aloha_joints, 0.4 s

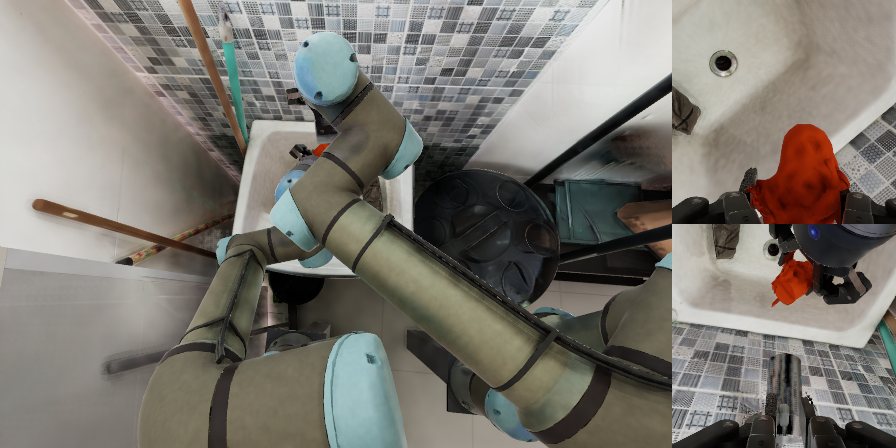R joints -36 -105 -86 -55 73 40, 576 192 322, 47 15 -87, -21 98 5, 19. L joints -73 -95 -140 0 80 54, 529 212 117, 60 1 -80, 51 77 38, 54. Camera 176 102 909, 22 6 -97, 8 -100 -4
[-1.278, -1.658, -2.443, 0.000, 1.395, 0.945, 0.61, -0.629, -1.827, -1.504, -0.963, 1.269, 0.692, 0.22]

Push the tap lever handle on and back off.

[-1.278, -1.658, -2.443, 0.000, 1.395, 0.945, 0.16, -0.654, -1.662, -1.505, -1.112, 1.280, 0.670, 0.68]
